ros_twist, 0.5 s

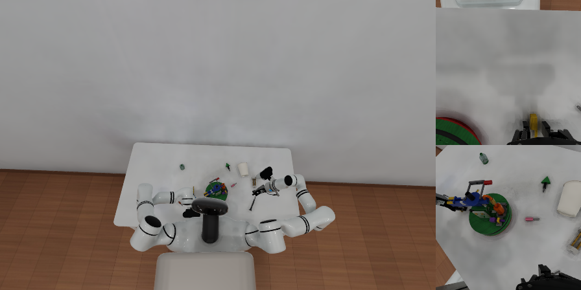R 300 -251 151, 11 44 -89, 68 -69 -26, 0. L 281 126 17, 25 0 -97, -1 100 0, 25. Camera -149 -22 1473, 50 0 -86, 1 -100 1

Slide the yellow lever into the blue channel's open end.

right_twist: {linear: {x: 0.000, y: 0.000, z: 0.000}, angular: {x: 0.00, y: 0.00, z: 0.00}}
right_gripper: {position: 0.000}
left_twist: {linear: {x: 0.000, y: 0.000, z: -0.007}, angular: {x: 0.00, y: 0.01, z: 0.00}}
left_gripper: {position: 0.011}
